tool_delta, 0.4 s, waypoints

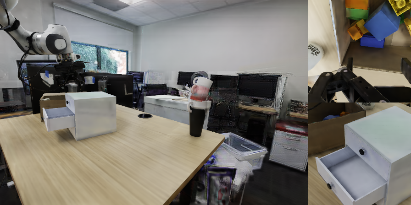R -470 135 876, 3 96 26, -84 17 -52, 76. Camera 277, 1 21 98, 100 -5 0

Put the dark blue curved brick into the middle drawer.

R494509589506503497499
